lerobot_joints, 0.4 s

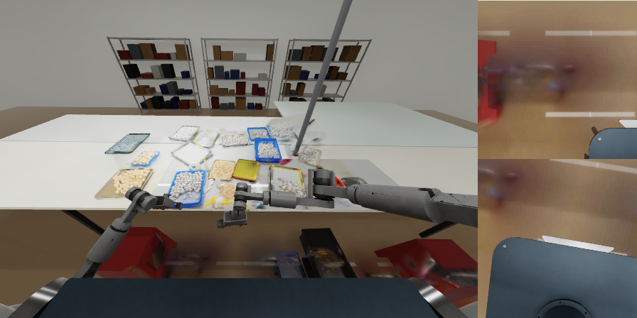R joints -38 103 27 -73 31 79 76, 390 37 94, 23 13 -96, 16 -98 -10, 81. L joints 72 103 -82 -104 2 96 -27, 469 371 136, 38 0 -93, 0 -100 0, 81. Torso joints 206. Base. Head 0 39. Camera 56 2 832, 78 -1 -63, 0 -100 1
{"right_j1.pos": -38.4, "right_j2.pos": 103.5, "right_j3.pos": 27.4, "right_j4.pos": -72.6, "right_j5.pos": 31.2, "right_j6.pos": 78.7, "right_j7.pos": 75.7, "right_grip.pos": 100, "left_j1.pos": 71.7, "left_j2.pos": 102.6, "left_j3.pos": -81.7, "left_j4.pos": -104.0, "left_j5.pos": 1.9, "left_j6.pos": 96.1, "left_j7.pos": -26.6, "left_grip.pos": 100, "t1.pos": 206.0, "forward.pos": 0.0, "left.pos": 0.0, "turn_left.pos": 0.0, "pan.pos": 0.0, "tilt.pos": 39.2}

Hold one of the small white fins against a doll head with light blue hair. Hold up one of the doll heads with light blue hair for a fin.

{"right_j1.pos": -38.4, "right_j2.pos": 103.5, "right_j3.pos": 27.4, "right_j4.pos": -72.6, "right_j5.pos": 31.2, "right_j6.pos": 78.7, "right_j7.pos": 75.7, "right_grip.pos": 100, "left_j1.pos": 71.7, "left_j2.pos": 102.6, "left_j3.pos": -81.7, "left_j4.pos": -104.0, "left_j5.pos": 1.9, "left_j6.pos": 96.1, "left_j7.pos": -26.5, "left_grip.pos": 100, "t1.pos": 206.0, "forward.pos": 19.6, "left.pos": -3.6, "turn_left.pos": 0.0, "pan.pos": 0.0, "tilt.pos": 39.2}
